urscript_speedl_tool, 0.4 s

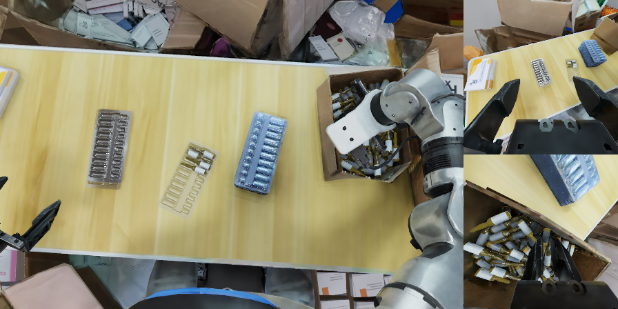R 192 664 199, -32 95 3, -55 -21 81, 10. L -281 545 65, 35 58 73, 91 -4 -41, 81. Camera 753, 0 98 22, 100 0 0

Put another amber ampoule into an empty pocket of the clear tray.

speedl(in_tool([0.033, -0.037, -0.099, -0.16, 0.15, 0.37]), a=5) # right
rq_move(246) # right
speedl(in_tool([0.000, 0.000, 0.000, 0.00, 0.00, 0.00]), a=5) # left
rq_move(0) # left
